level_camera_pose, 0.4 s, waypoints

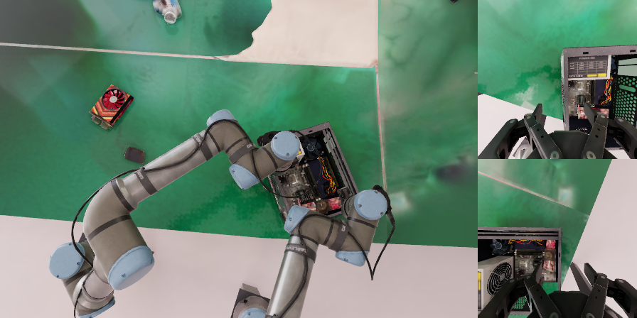R 366 1153 130, 14 99 5, 33 0 -95, 88. L 121 1152 266, 0 100 1, 96 0 29, 87. Camera 1396, 0 96 26, 100 0 0
R592788283514599505533500405088 L530788317500600501596500529087

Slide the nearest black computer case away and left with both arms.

R593794283513599505530500405088 L534794316500600500595500530087
